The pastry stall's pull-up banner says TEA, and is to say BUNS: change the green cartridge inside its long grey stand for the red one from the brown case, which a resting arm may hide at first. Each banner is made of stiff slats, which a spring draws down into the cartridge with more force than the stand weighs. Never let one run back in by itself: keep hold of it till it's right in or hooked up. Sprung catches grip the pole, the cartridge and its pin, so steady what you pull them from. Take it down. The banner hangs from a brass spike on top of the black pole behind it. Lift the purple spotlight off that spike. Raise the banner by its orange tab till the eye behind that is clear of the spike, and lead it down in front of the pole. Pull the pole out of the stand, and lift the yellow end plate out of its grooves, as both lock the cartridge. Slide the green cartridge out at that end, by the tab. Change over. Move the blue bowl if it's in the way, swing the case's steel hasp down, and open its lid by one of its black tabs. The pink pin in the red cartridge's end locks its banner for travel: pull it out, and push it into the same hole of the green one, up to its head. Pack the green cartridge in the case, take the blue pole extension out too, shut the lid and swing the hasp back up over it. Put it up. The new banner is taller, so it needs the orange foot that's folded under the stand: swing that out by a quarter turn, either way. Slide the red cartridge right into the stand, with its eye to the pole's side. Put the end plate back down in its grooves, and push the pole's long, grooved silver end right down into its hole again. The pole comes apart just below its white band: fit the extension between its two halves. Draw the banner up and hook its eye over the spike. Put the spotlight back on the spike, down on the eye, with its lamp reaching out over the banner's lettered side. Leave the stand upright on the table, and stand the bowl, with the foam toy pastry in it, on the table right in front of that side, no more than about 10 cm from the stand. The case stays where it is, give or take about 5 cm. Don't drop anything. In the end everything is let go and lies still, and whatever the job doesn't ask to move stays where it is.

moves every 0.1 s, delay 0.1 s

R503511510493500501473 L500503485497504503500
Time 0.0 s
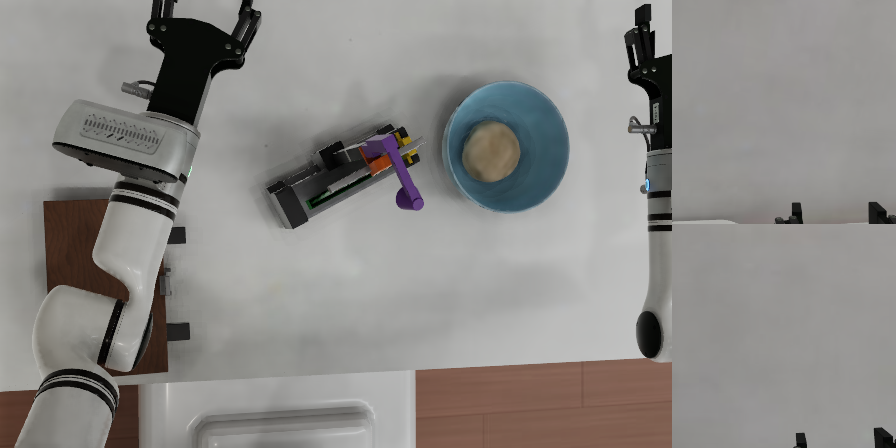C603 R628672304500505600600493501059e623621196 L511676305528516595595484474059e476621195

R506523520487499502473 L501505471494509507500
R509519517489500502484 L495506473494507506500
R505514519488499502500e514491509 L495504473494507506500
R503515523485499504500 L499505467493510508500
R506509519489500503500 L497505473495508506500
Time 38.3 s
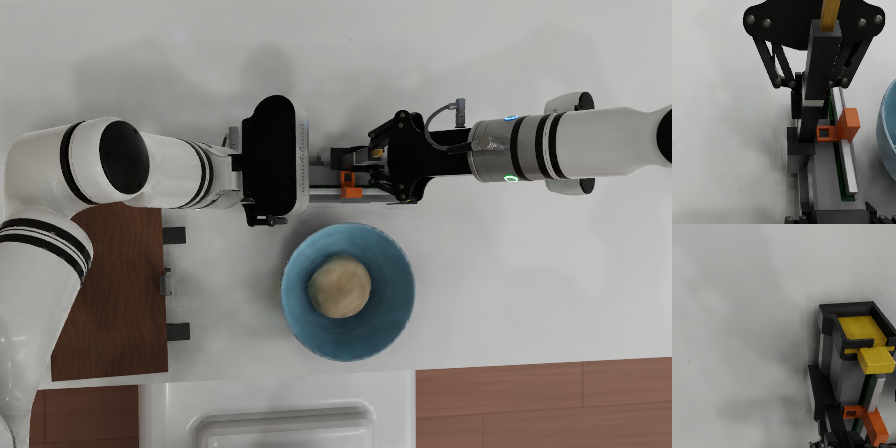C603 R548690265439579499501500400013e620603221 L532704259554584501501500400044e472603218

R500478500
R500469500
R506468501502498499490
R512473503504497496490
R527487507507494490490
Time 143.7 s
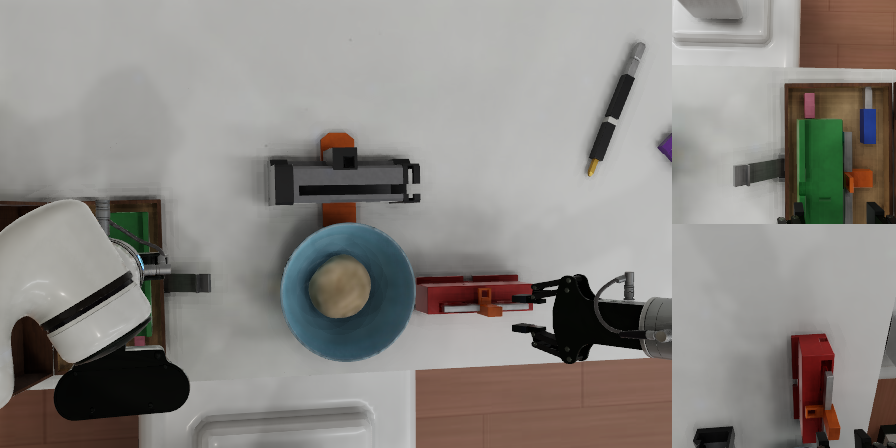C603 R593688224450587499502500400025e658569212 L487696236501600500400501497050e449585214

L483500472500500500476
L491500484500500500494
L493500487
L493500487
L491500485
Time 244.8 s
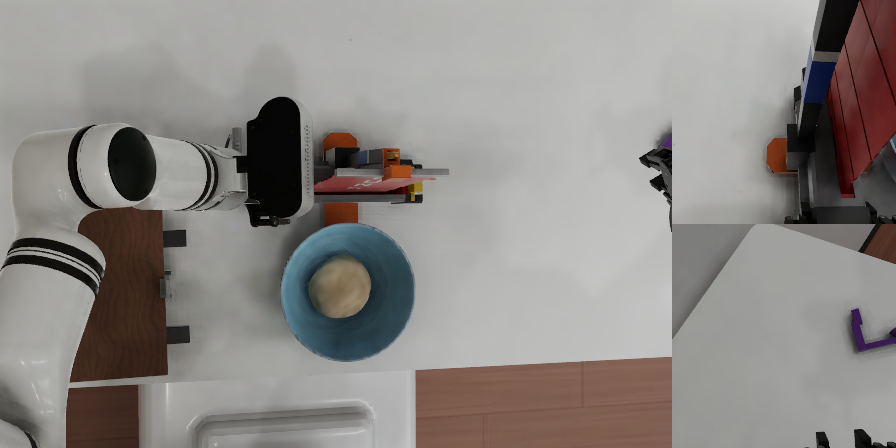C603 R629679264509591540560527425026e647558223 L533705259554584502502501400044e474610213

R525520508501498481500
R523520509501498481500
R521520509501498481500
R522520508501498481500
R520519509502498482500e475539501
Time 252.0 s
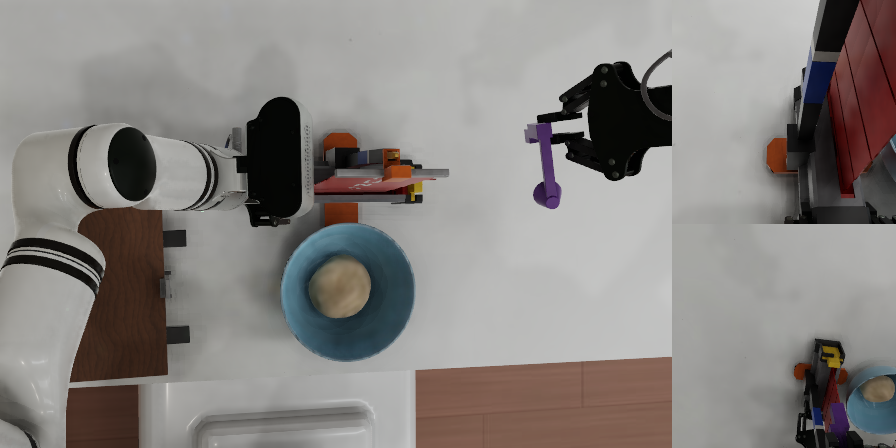C603 R575644268454589500517508402011e642555226 L533705259554584502502501400044e474610213

R467494493495505511490
R468494493496505511490
R470495494496504510490
R474496495496503509490
R478496495497503508490
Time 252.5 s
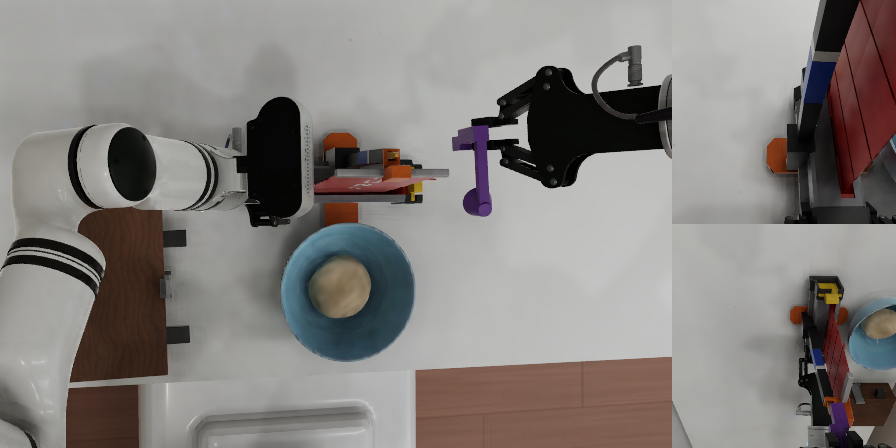C603 R559640266438578498507504400011e642561227 L533705259554584502502501400044e474610213

R483497496497503506490
R486498496497502505490
R491502498498501503490
R495507499499501502490
R497508499
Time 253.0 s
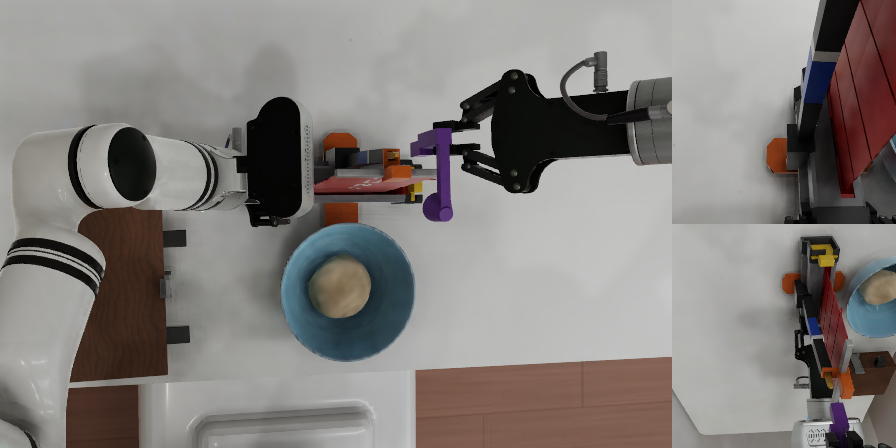C603 R551640265431572498503500400011e641565227 L533705259554584502502501400044e474610213

R498508498
R497507498500500501490
R498508498
R499507498
R500504499
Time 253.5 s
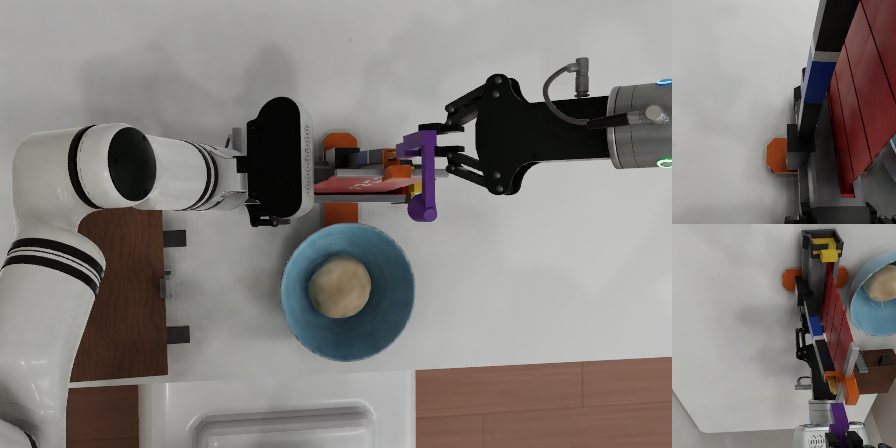C603 R550643265429571499502501400011e641568227 L533705259554584502502501400044e474610213

R501502500
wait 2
R501501499
hold
R501504498
R501506498501500499490
R501505499
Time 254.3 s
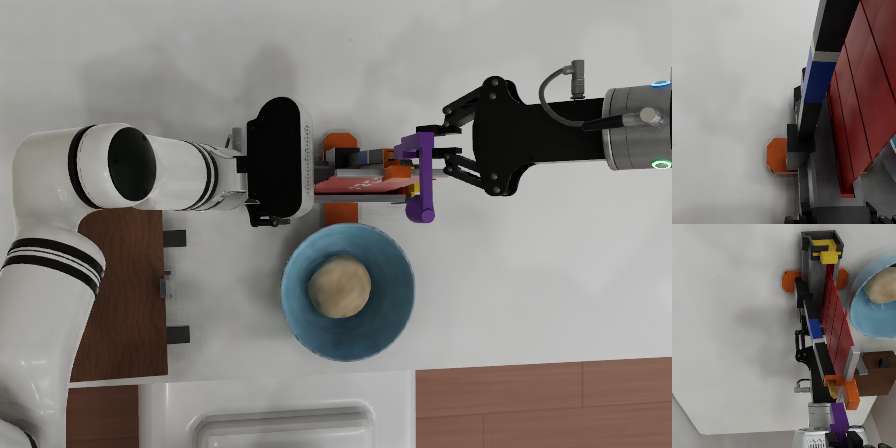C603 R550644265430571499503501400011e641569227 L533705259554584502502501400044e474610213

R501504500
R501506501
R500507501
R500507501
R500506501
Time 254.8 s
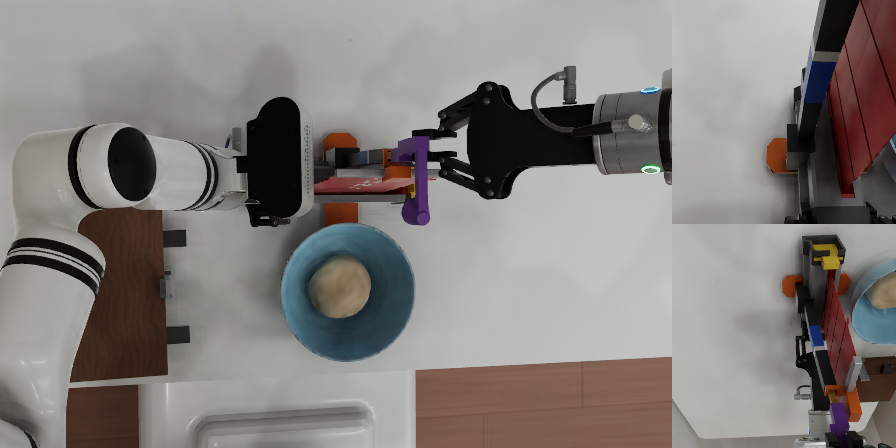C603 R550647264430571499503501400011e641570227 L533705259554584502502501400044e474610213

R501506501
R501507501
R500507501
R500504500
hold
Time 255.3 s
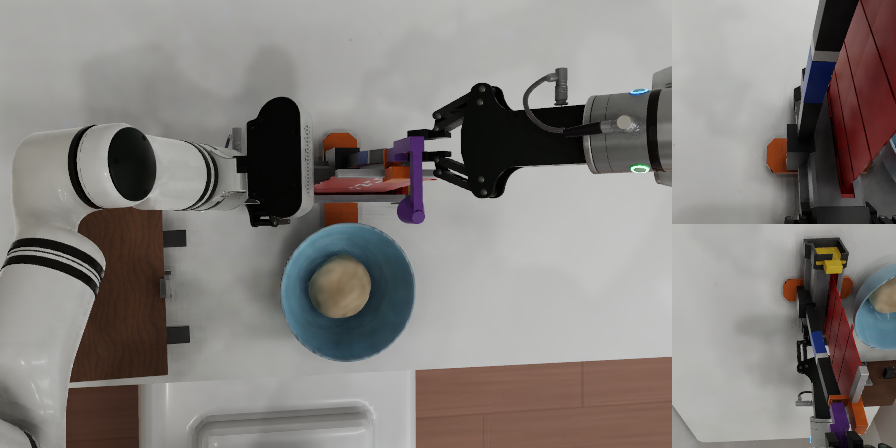C603 R550650265430572499503501400011e640572227 L533705259554584502502501400044e474610213

hold
hold
R501500501500501500516 L500500500500500500516
R501500501500501500516 L500500500500500500516
R501500501500500500513 L500500500500500500514
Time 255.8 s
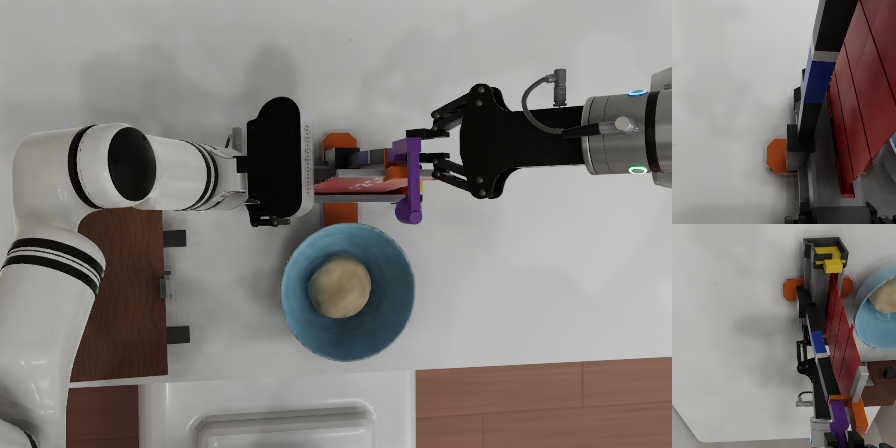C603 R550650265430571499502501400019e640572227 L533705259554584502502501400050e474610213

hold
hold
hold
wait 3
R509493500 L490491499
R519486501 L481481499
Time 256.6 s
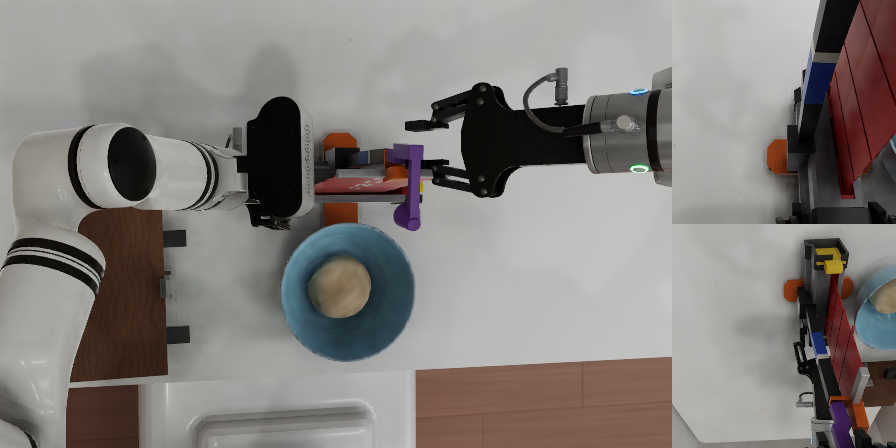C603 R550650265430571499503501400026e641571227 L533704259554584501502500400059e473609213

R527481503 L472478499
R527480503 L471478499
R530475503 L468473499
R532471503 L466468500
R521482503 L477480500
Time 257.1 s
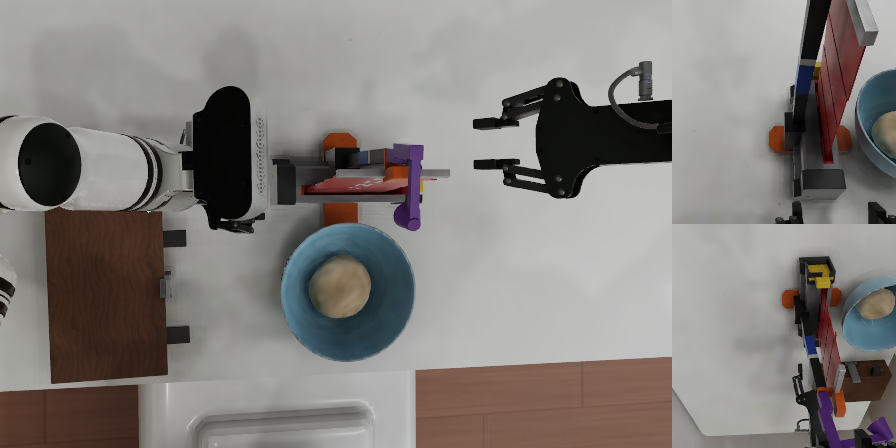C603 R563639264430571499503501400026e648566223 L520691258554584501501500400059e461605210

R508495502 L491494501
hold
hold
hold
hold
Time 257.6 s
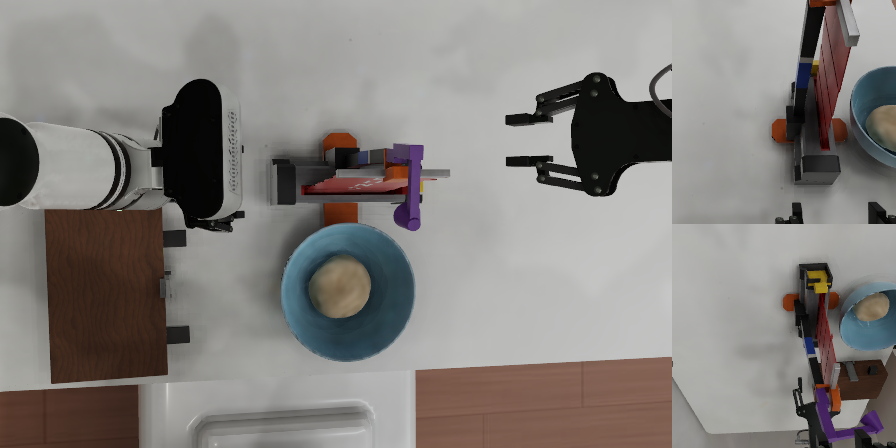C603 R566636265430571499503501400026e650563221 L516688258554584502502501400059e457603209

hold
hold
hold
hold
hold
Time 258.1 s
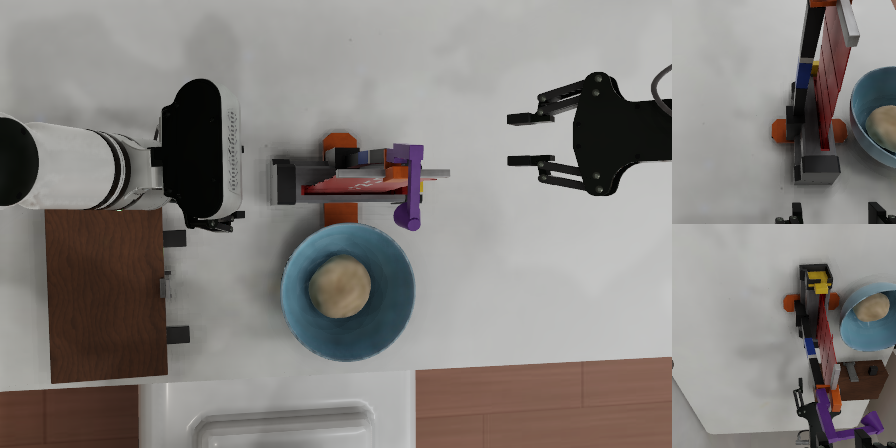C603 R566636265430571499502501400026e650563221 L516688258554584502502501400059e457603209

hold
hold
hold
hold
hold
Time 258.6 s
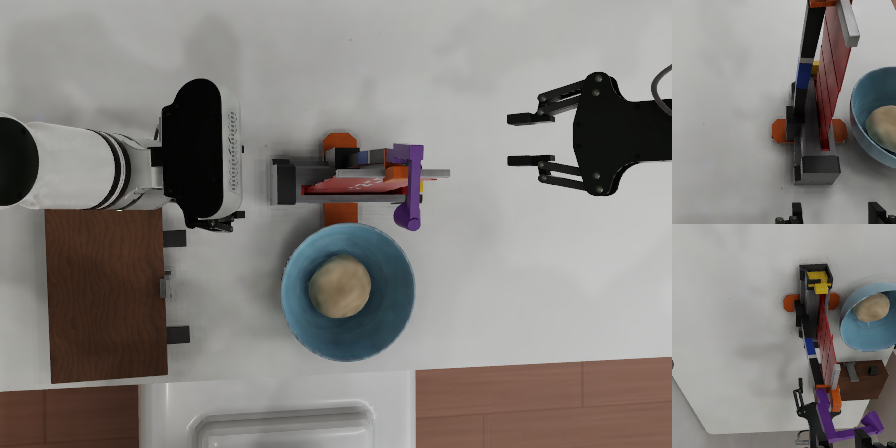C603 R566636265430571499502501400026e650563221 L516688258554584502502501400059e457603209

done
